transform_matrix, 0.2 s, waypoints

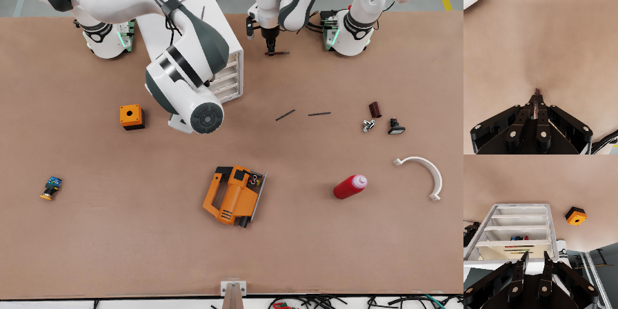R 375 -138 285, -69 -28 -67, 38 -92 0, 38. L 39 186 21, 1 15 -99, -100 -1 -1, 11. Camera 868 15 1010, -34 -1 -94, 1 100 -1
right matrix: 0.620 0.382 -0.685 0.375 0.257 -0.924 -0.283 -0.138 -0.741 0.000 -0.671 0.285; gripper: 0.038
left matrix: 0.006 -1.000 0.005 0.039 -0.989 -0.005 0.147 0.186 -0.147 -0.006 -0.989 0.021; gripper: 0.011

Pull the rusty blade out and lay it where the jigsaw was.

right matrix: 0.616 0.378 -0.691 0.373 0.251 -0.926 -0.283 -0.139 -0.746 0.001 -0.665 0.287
left matrix: 0.015 -1.000 -0.005 0.037 -0.989 -0.015 0.144 0.175 -0.144 0.003 -0.990 0.018; gripper: 0.000
